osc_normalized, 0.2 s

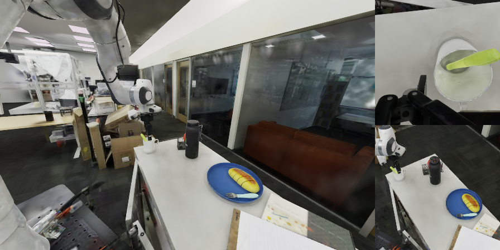R 588 216 94, 0 -1 -100, 57 82 -1, 88. Camera 57 -365 446, 82 47 -32, 51 -86 4

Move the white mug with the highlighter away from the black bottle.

[0.001, 0.000, 0.137, 0.000, 0.000, 0.000, -1.00]
